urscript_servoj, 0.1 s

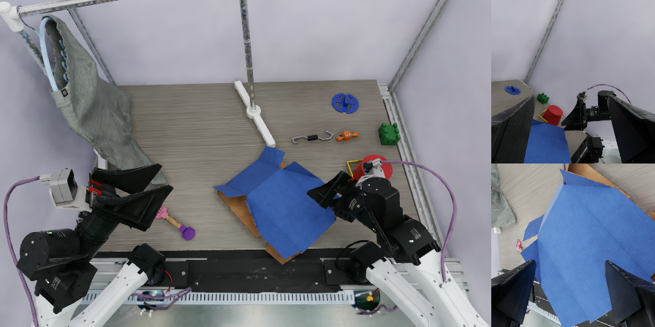R joints 29 24 37 -45 0 52, 162 -182 188, 75 40 -53, -8 -74 -67, 78. L joints -33 12 51 -12 10 -37, 85 187 460, 62 -63 46, -78 -43 47, 79. Camera -175 17 950, 51 1 -86, -1 -100 -2
servoj([0.5002, 0.4230, 0.6410, -0.7783, -0.0064, 0.9149]) # right
rq_move(28) # right
servoj([-0.5814, 0.2070, 0.8974, -0.2028, 0.1825, -0.6439]) # left
rq_move(26) # left

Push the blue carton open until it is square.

servoj([0.6221, 0.4680, 0.7264, -0.9160, 0.1941, 1.0710]) # right
rq_move(56) # right
servoj([-0.5834, 0.3540, 0.9885, -0.2921, 0.2112, -0.5432]) # left
rq_move(57) # left
